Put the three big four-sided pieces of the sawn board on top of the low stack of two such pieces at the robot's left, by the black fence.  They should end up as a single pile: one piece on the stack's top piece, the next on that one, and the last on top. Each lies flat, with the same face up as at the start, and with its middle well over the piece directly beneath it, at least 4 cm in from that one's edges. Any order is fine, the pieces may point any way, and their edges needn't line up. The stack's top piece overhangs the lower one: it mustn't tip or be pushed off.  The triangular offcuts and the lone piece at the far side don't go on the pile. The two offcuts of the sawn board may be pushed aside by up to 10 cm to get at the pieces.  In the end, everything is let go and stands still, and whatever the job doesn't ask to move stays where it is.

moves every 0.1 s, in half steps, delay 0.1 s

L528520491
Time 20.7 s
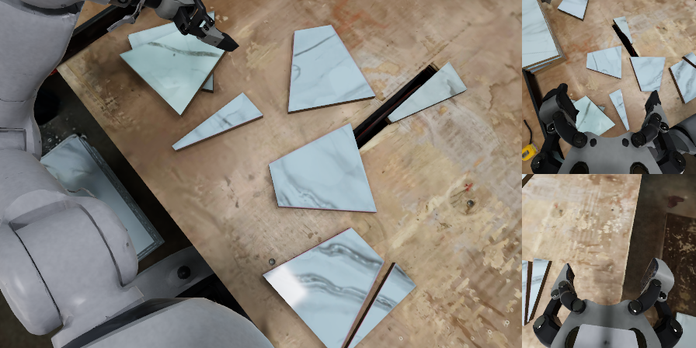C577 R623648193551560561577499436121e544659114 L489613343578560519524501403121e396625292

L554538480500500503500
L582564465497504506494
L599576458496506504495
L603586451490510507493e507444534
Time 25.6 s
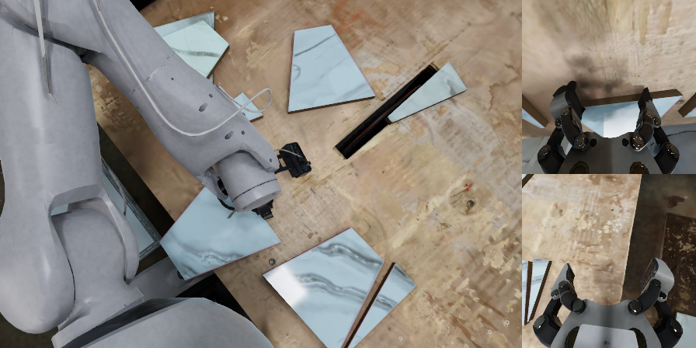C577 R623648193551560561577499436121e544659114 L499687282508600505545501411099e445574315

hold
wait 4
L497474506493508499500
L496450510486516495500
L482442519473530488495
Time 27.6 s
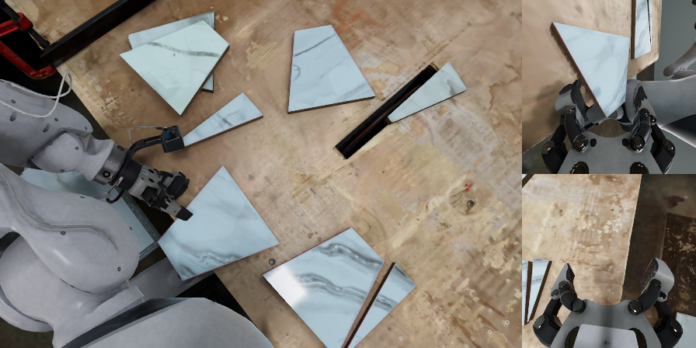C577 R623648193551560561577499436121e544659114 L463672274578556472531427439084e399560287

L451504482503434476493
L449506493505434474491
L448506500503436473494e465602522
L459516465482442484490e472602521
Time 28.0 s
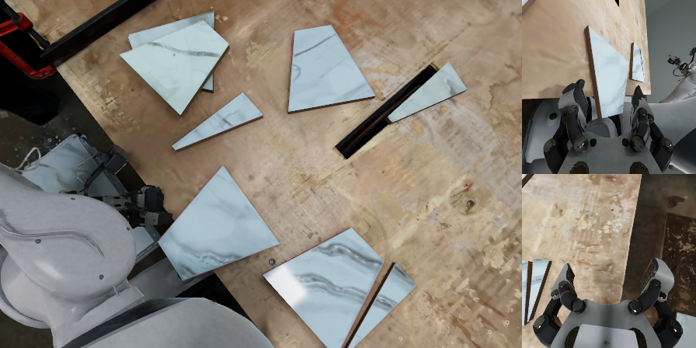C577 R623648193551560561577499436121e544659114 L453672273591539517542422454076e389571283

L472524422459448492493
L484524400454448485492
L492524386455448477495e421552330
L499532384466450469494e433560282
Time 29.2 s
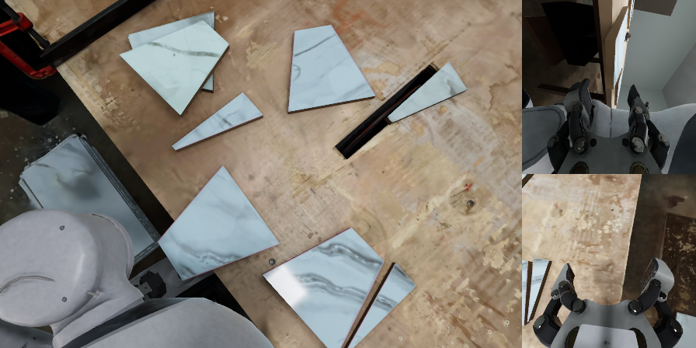C577 R623648193551560561577499436121e544659114 L450684237575525561520403515062e375605236

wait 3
L516502515503500497500
L534506529504500496500
L544506535505500494500
L544504538507500493500
L536502531505502494500
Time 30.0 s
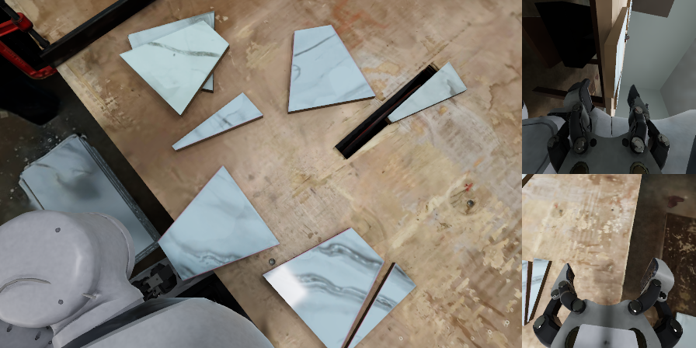C577 R623648193551560561577499436121e544659114 L456686242575522562517402514062e375608237

L528502523
L515500511501500499460
L506498505501500499460
L501500501503500500460
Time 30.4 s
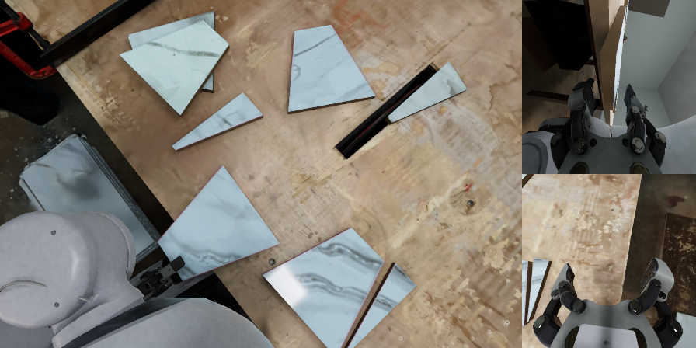C577 R623648193551560561577499436121e544659114 L461686246576519562515402512040e375612238

L501500501503500500469
L501500501500500500480e500504508
L500500503500500500481e499502510
L500500500500500500481
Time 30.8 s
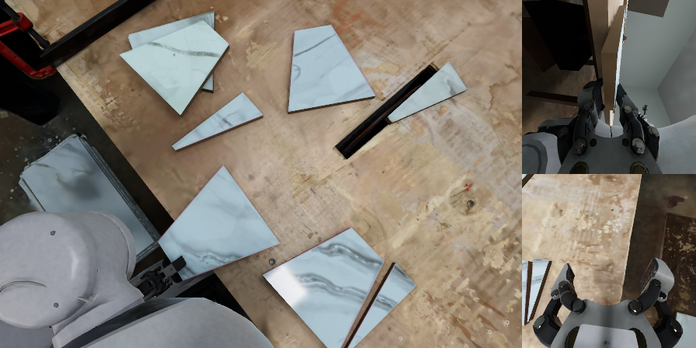C577 R623648193551560561577499436121e544659114 L461686246576518562514402511020e375612239

L500486500504500496490
L500472500507500493490
L500458500510500490490
L500444500512500484490
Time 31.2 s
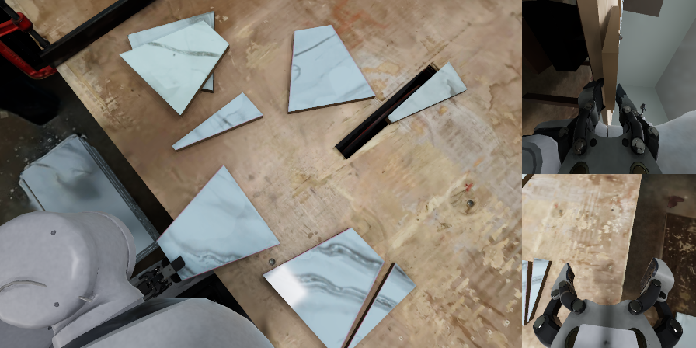C577 R623648193551560561577499436121e544659114 L461682246577514563511401508018e375611238

L501448501509500487490
L500458503507500490490
L501474501504500493490
L501490501
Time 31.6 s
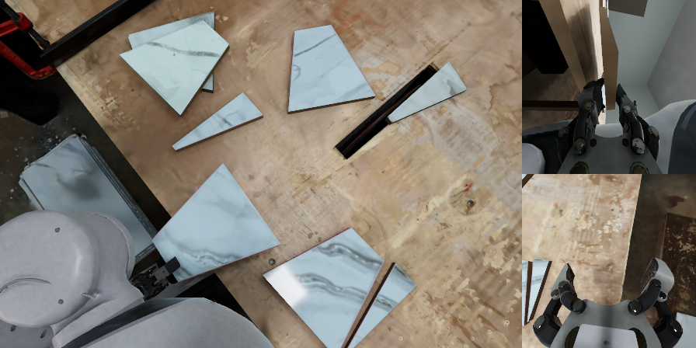C577 R623648193551560561577499436121e544659114 L461674246578504563503400502018e375608236

L501496501
L501496501
L501496501
L503496500
L503496500
hold
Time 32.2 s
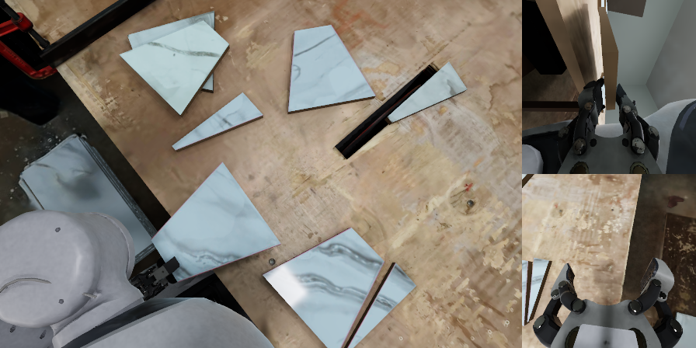C577 R623648193551560561577499436121e544659114 L461673246577503563503400501018e375608236

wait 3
L502494527500490500490
L502488554500478500490
L505482592501464499490
L507478619503454500490
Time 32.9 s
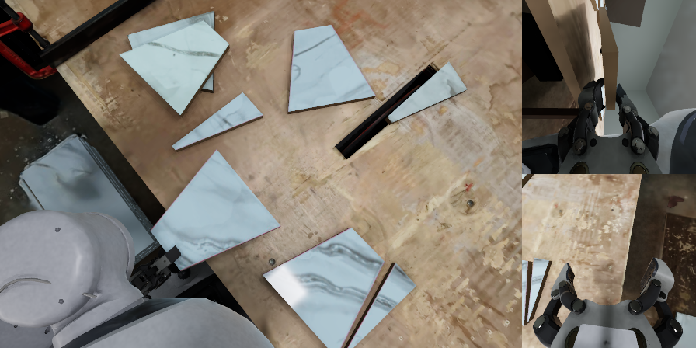C577 R623648193551560561577499436121e544659114 L461671254570503571502400502018e375608236

L512472634504454498490e510516460
L513472635504454496490e515526451
L509474637503456497490
L513476635503462497490
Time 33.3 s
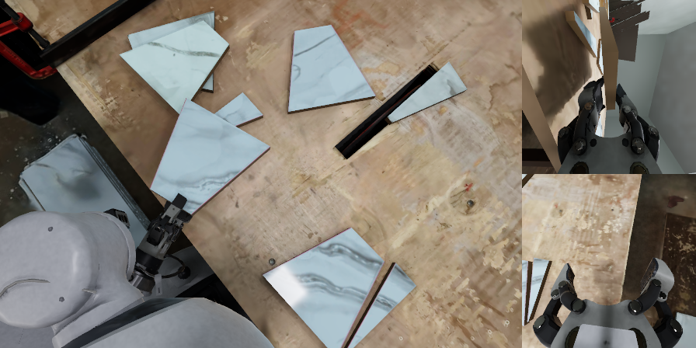C577 R623648193551560561577499436121e544659114 L463668281542503590502400502018e377613230

L515478637504474498490e521566498
L516482638503480497490e523568508
L501488640501498501490
L495490637500516503490
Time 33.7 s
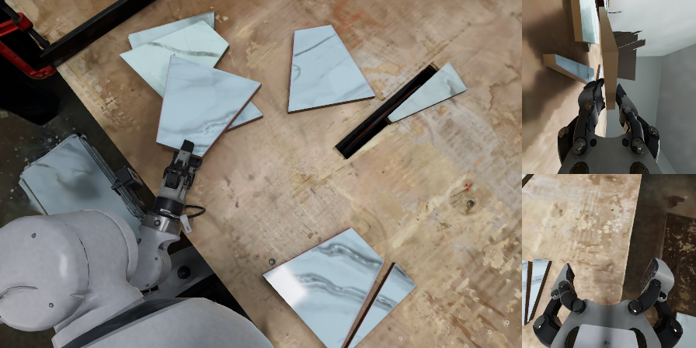C577 R623648193551560561577499436121e544659114 L465666308526504596502400504018e380623233

L460480624499528507490
L430470610496532507490e464346592
L414470592493526510490e482346557
L409470580495520509490
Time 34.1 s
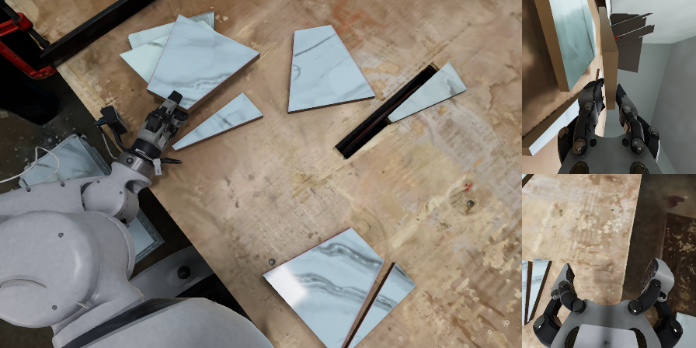C577 R623648193551560561577499436121e544659114 L456663332544509590503400508018e374606252

L435496557495512506490
L460520540496504507490
L485528519495502506490e498514493
L493526510493500504490e497520483
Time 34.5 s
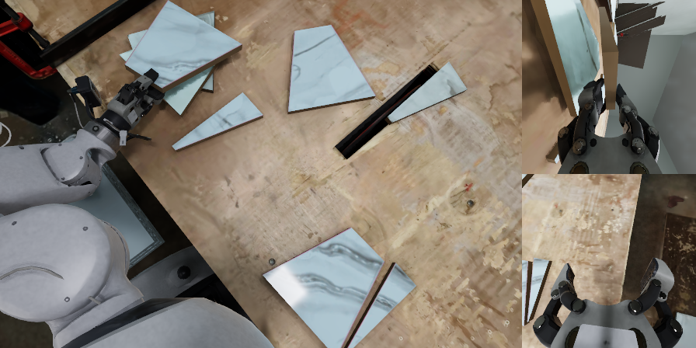C577 R623648193551560561577499436121e544659114 L446664342550516585509401513018e374592258

L495510506496498502540
L496504504497498503540
L497504509488500508540
L500506514476500514540e504462504
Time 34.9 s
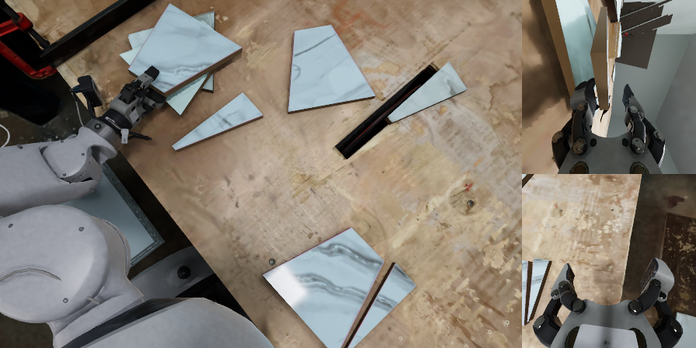C577 R623648193551560561577499436121e544659114 L446667343550521584511402518050e374593256

L508502515474500516540
L508500515474500516540
L505498510486500509534
L500500503497500503521
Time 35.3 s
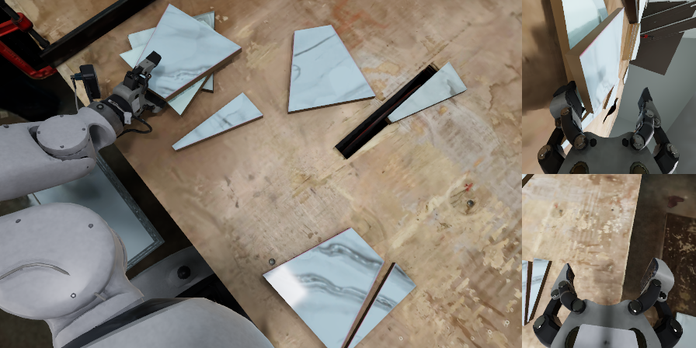C577 R623648193551560561577499436121e544659114 L447667346546540579520408534104e375587258

L494508497497500503510
L493512496
L491514495
L491514495
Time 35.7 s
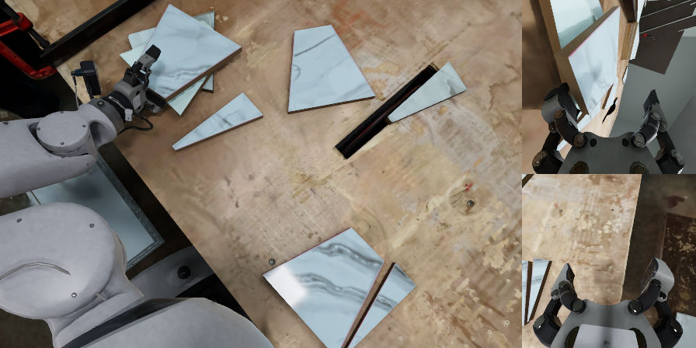C577 R623648193551560561577499436121e544659114 L448666346547539579521408533116e375586258

L491514495
L491514495
L479514475
L467512456
L466506446496500502500
L475496444499504499500
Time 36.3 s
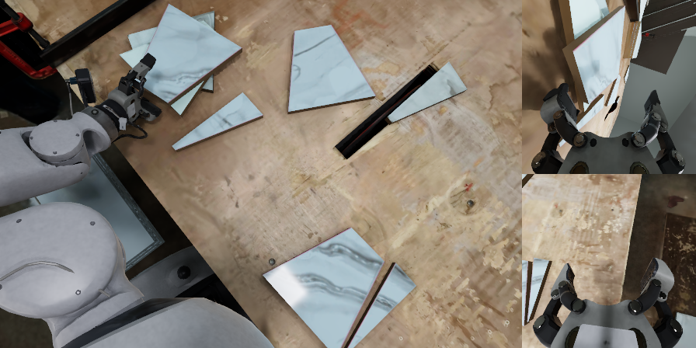C577 R623648193551560561577499436121e544659114 L445667340547540578521409534119e375584254

L519500441504520490494
L562508440509536484494
L585510429506546481491e497524541
L593506418505552480494e499526545
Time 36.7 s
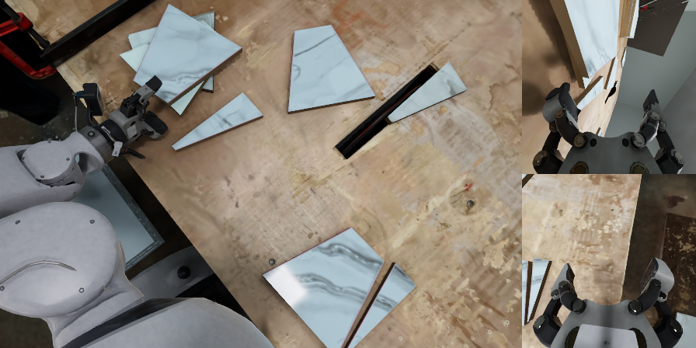C577 R623648193551560561577499436121e544659114 L453665328565531569519405525114e375583252

L596506412502552486494
L595506413498550490500
L599508412493550496500
L602512414487550502500
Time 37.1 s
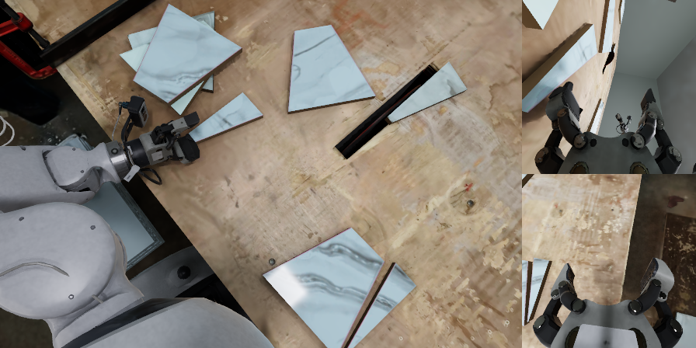C577 R623648193551560561577499436121e544659114 L474666309589523539517403518107e376588263

L606516419483552509495
L608518423482550516495
L608518420482550525495
L606518419483550527500
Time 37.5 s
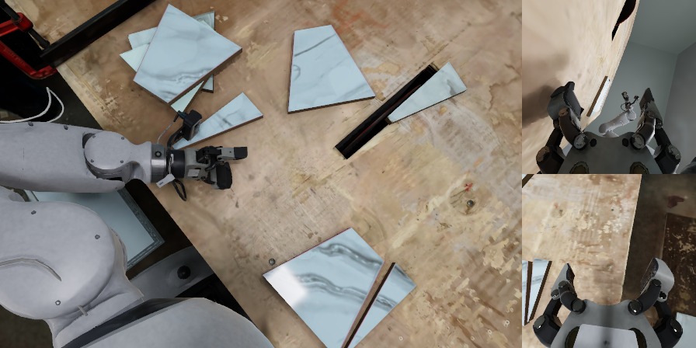C577 R623648193551560561577499436121e544659114 L495671292594535501534408521103e383591281

L602516414486548533500e585524615
L597518407490548540500e609526618
L581514395494548544495
L570512390500548547495
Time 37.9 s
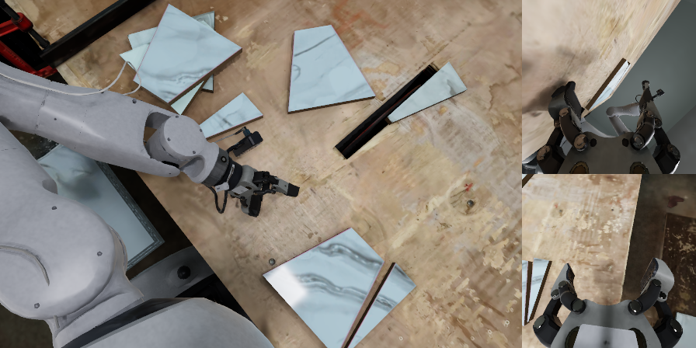C577 R623648193551560561577499436121e544659114 L513676273574559467566426513101e402596303

L554504384510546545495
L541498377516544545500
L519494368521542542500
L510492367525540537500e716510500
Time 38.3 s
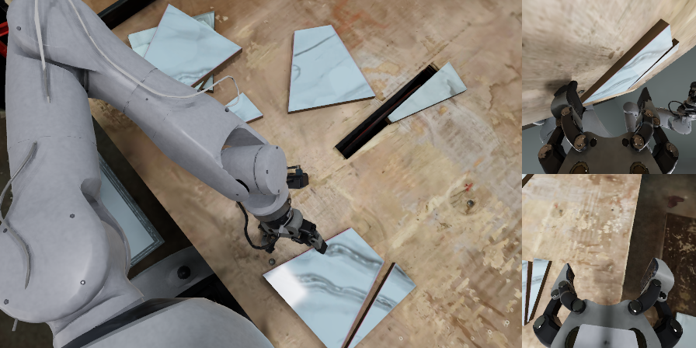C577 R623648193551560561577499436121e544659114 L521678249535582455588455484096e437600317

L492492364528538534495e722492464
L488492363529538533495
L479500373532536527495
L478506383533534523500
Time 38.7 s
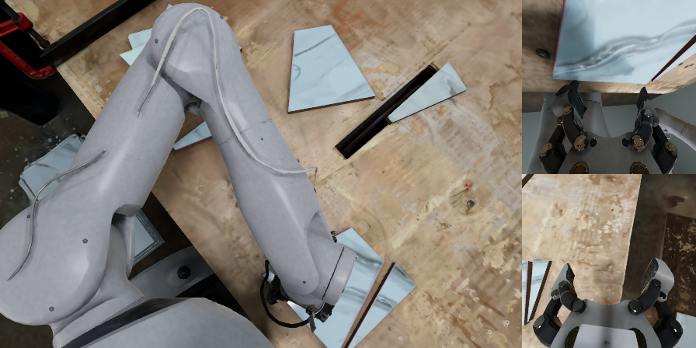C577 R623648193551560561577499436121e544659114 L519677221501595469588485455092e481597309

L479516417525524518500e619452378
L491524448514514508500e568470410
L496518480507506504500
L497506494
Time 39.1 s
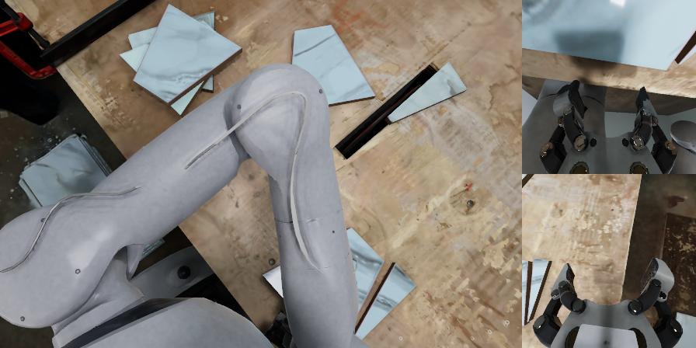C577 R623648193551560561577499436121e544659114 L516680206488598485581500441090e504589288

hold
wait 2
L503524506503498503500
L508548512506498500500
L503538508
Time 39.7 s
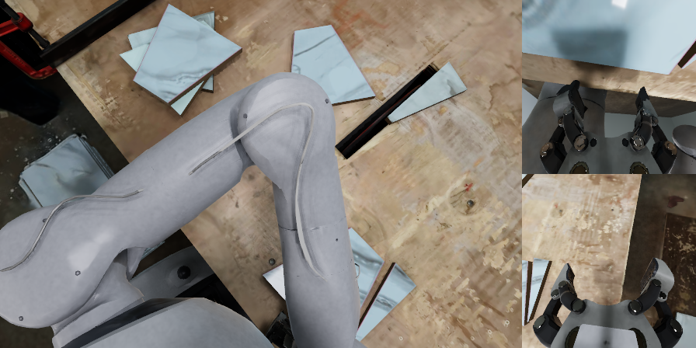C577 R623648193551560561577499436121e544659114 L516683207488598487580502441090e505589286

L499518501e505496491
L510506507e503484494
L519502518
L526500519
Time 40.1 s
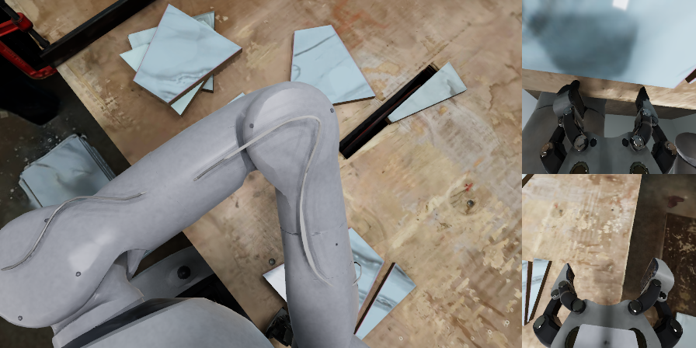C577 R623648193551560561577499436121e544659114 L517687208488598488580503441090e506590285

L527500515500496500500
L536500520501490499500e500478494
L543500527503486497500e500472494
L558502540507484496500
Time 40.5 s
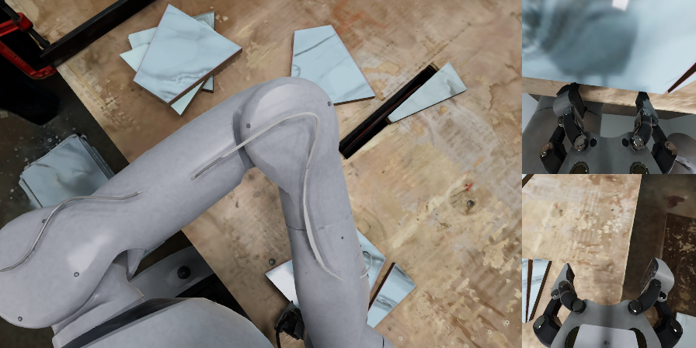C577 R623648193551560561577499436121e544659114 L523687211489599488583503444090e506588286

L562502545506482497500
L563500553506484497500
L557500556507486496500
L546500548507490496500e498476496
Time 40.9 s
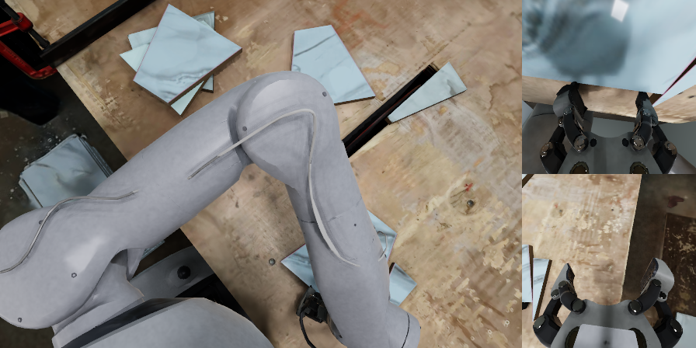C577 R623648193551560561577499436121e544659114 L534687220492599491588503453090e505586286

L532500538506496497500e501472490
L519500523506498497500
L506500511
L501500501
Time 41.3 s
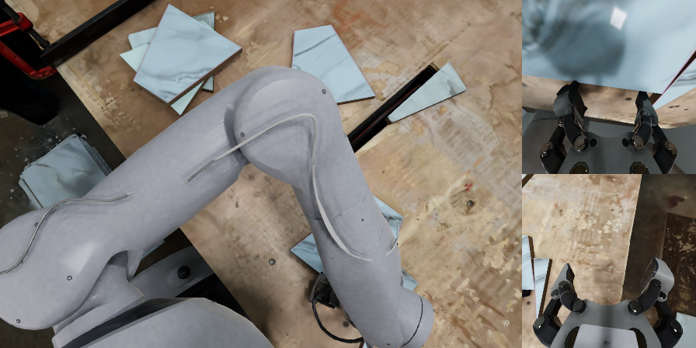C577 R623648193551560561577499436121e544659114 L540687226494600494590503456090e504582286

hold
hold
L503474497501504493500
L504448493501510487500
L515450495499528472493
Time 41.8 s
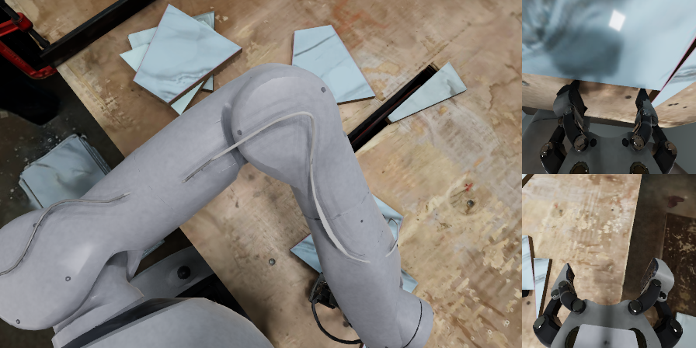C577 R623648193551560561577499436121e544659114 L540684226497600495589500454090e503580286

L526466502501544458493e470474529
L519484504503554467490e478480518
L516496509508560477493
L523502519511560488492
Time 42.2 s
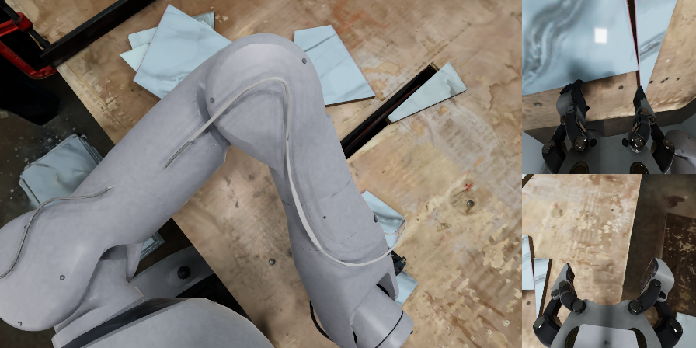C577 R623648193551560561577499436121e544659114 L545678227520598493565482427081e499575289

L523504519517562497495e505468474
L551502542517562497492e507452460
L572502564517564497494
L585498585515560498491
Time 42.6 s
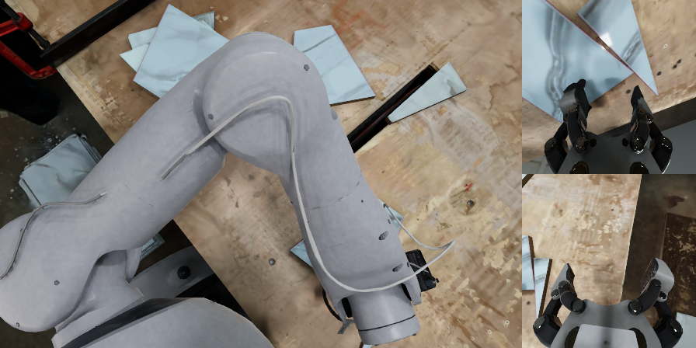C577 R623648193551560561577499436121e544659114 L553679232521598492522487403072e500570286

L585494582513562501494
L580488575513560501493
L570488563514560502495e519526488
L560496550513560501494e524538492
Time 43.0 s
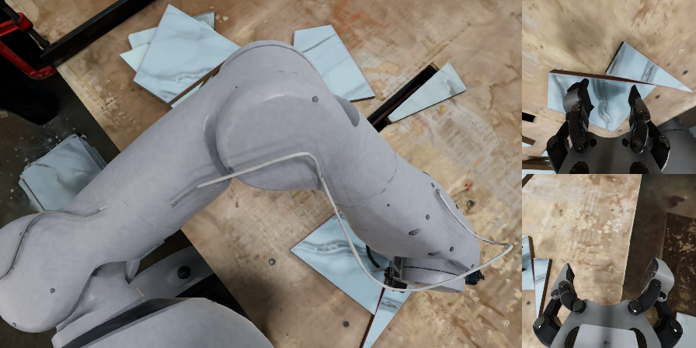C577 R623648193551560561577499436121e544659114 L570677247516598491474495404064e503569280

L555502538510558501500
L538518527508542500500
L526530519506524500500
L507524507501512501500
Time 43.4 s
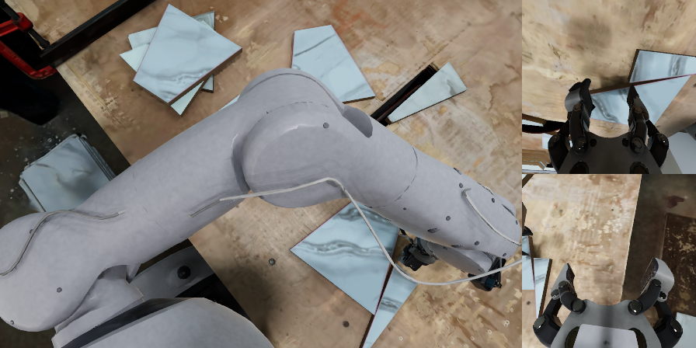C577 R623648193551560561577499436121e544659114 L580678254513599493441502419059e507575277

L503510503e502514507
hold
hold
hold
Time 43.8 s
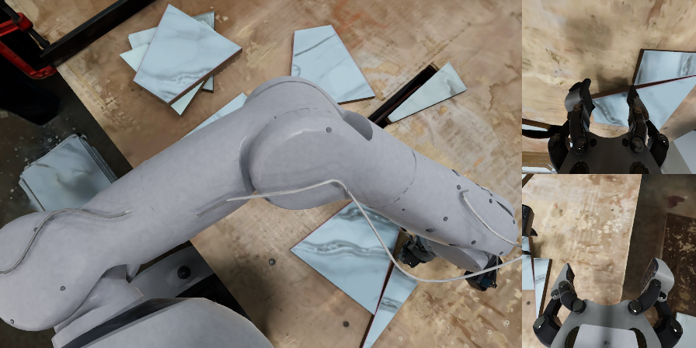C577 R623648193551560561577499436121e544659114 L580680255512599493438502422059e508578277

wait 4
L507502493
L514506485
L509524487
L501542493
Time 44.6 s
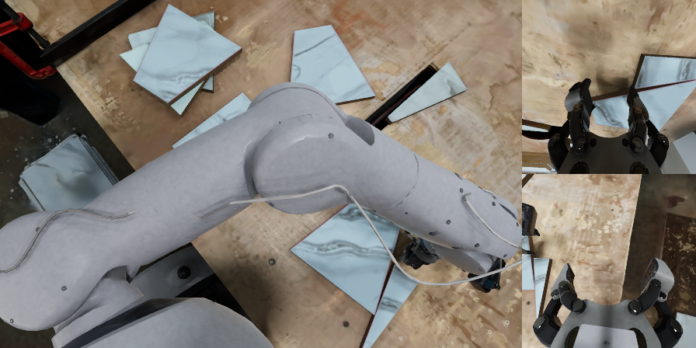C577 R623648193551560561577499436121e544659114 L582681254512599493438502421059e509580276

L497534497
L499518499
L490506505e492504517
L476504508e485496527
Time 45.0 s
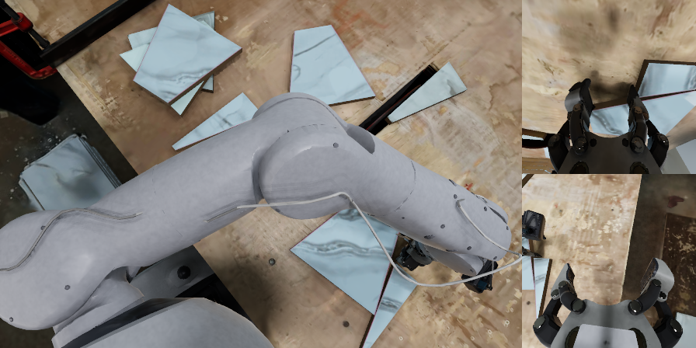C577 R623648193551560561577499436121e544659114 L582686253512599493438502421059e510583276

L470500500499498501500
L477498492
L469498504500494500500
L461498516501488501500
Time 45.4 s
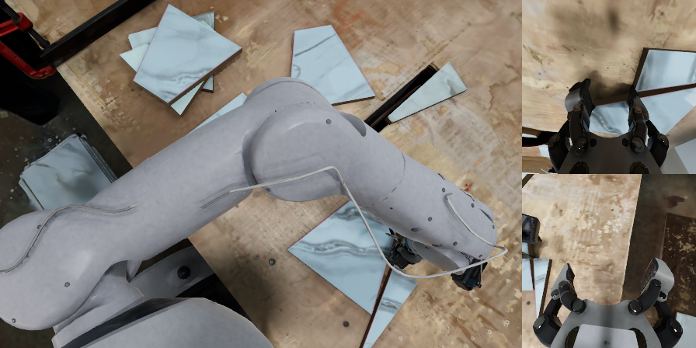C577 R623648193551560561577499436121e544659114 L577686254512599493440502420059e507581281

L443500529500484503500
L432500535499482501500e457480555
L423500538500480500500e448482561
L420498530500480500500
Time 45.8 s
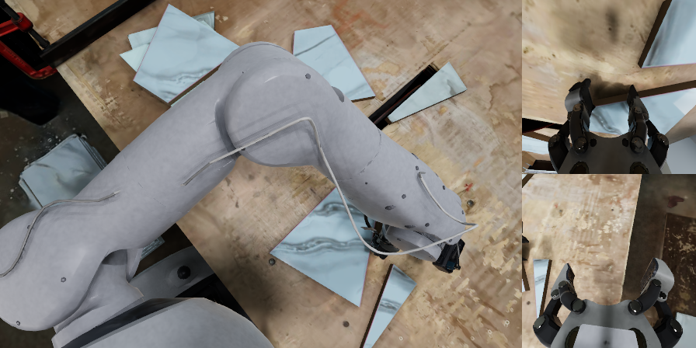C577 R623648193551560561577499436121e544659114 L566686261513599496451503413059e500577289

L419498525499480501500
L416500526499478501500
L415500524500478500500
L411500519499480501500e434498550
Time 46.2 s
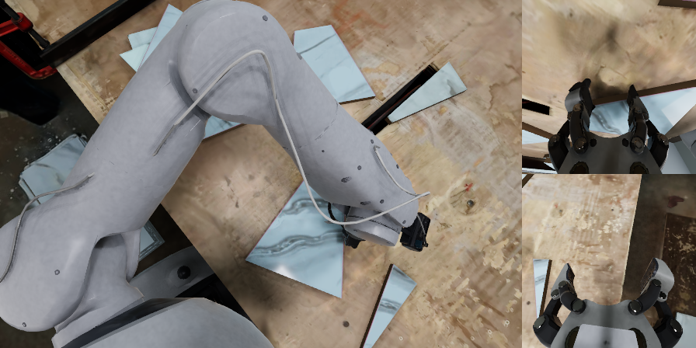C577 R623648193551560561577499436121e544659114 L550686266515599498466503406059e489573298

L411500516499480501500e432506549
L413502509497478500500
L411502504499478501500
L408502505499478504500
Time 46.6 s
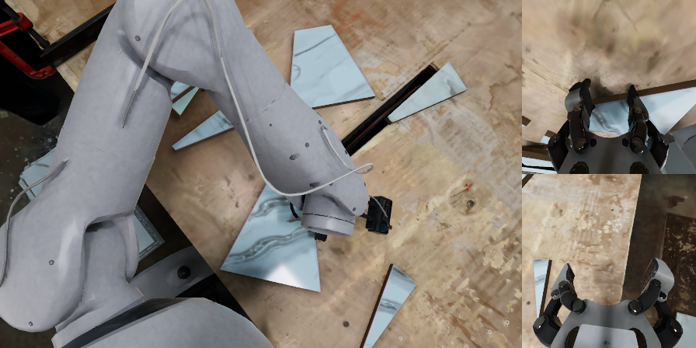C577 R623648193551560561577499436121e544659114 L535686270516599500480503402059e478573307

L408500499497480506500
L411500496499478507500
L411500493499478507500e443518526
L412500489497478509500e441522525
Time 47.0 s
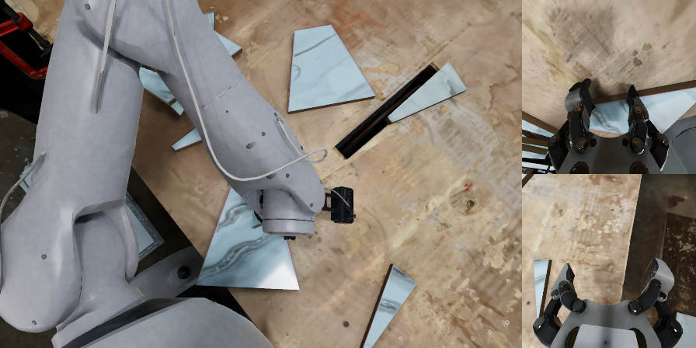C577 R623648193551560561577499436121e544659114 L515686271512599503499503400059e465573312

L419502484495478512500
L427502484496482513500
L446502488497486509500
L461502489497490506500
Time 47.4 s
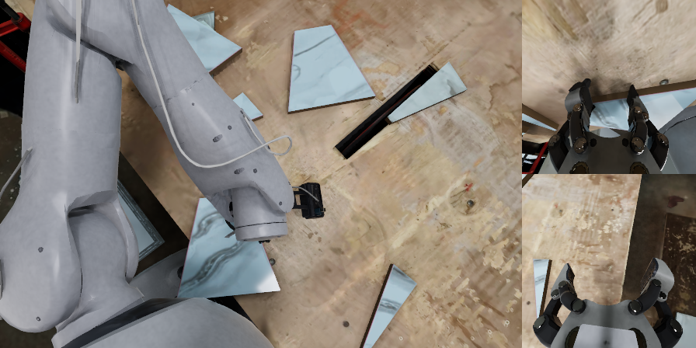C577 R623648193551560561577499436121e544659114 L501686269505600503513503401059e456576315

L479502494499496504500
L488502495
L493502496
L493502496
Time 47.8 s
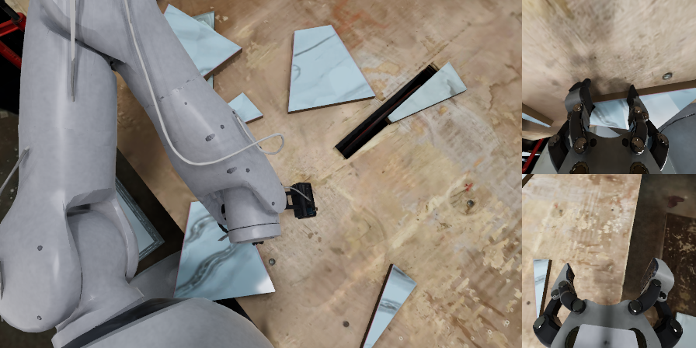C577 R623648193551560561577499436121e544659114 L497686268503600503516502401059e454577316

L494502497
L494500497
L497500497
hold
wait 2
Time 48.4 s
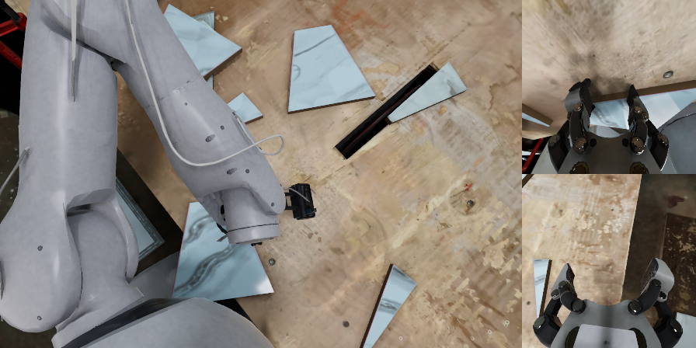C577 R623648193551560561577499436121e544659114 L497686268502600503516502401059e454577316

L510482490489494500500
L521462481477486504500
L544460467462474500500
L555468453447468495500
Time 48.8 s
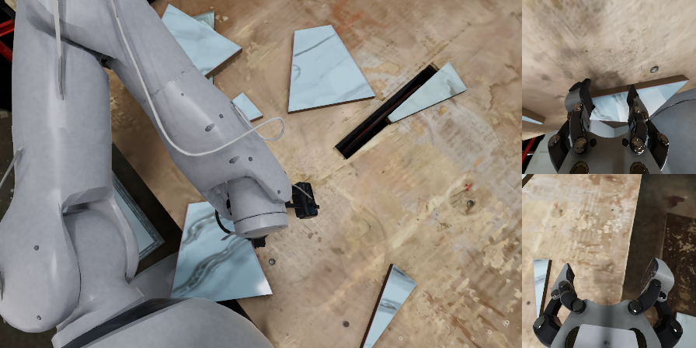C577 R623648193551560561577499436121e544659114 L498681263500599489523490403059e450578316

L548478446440466491500
L542486443442466486500
L536490446444466481500
L531492447444466475500
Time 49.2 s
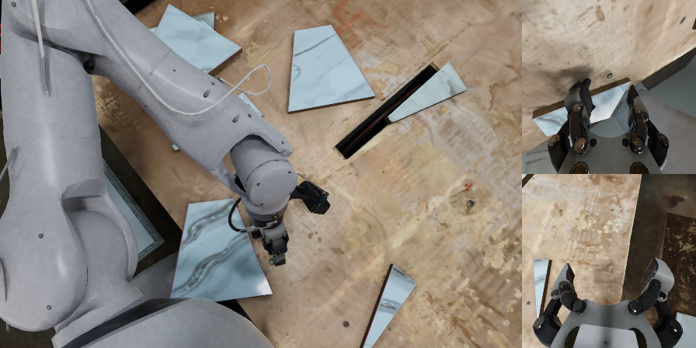C577 R623648193551560561577499436121e544659114 L508677250514585450540449424059e439587318

L520492453448466468500e419564490
L506494459452466466500e420558483
L488488466458464460500
L475486477465460459500
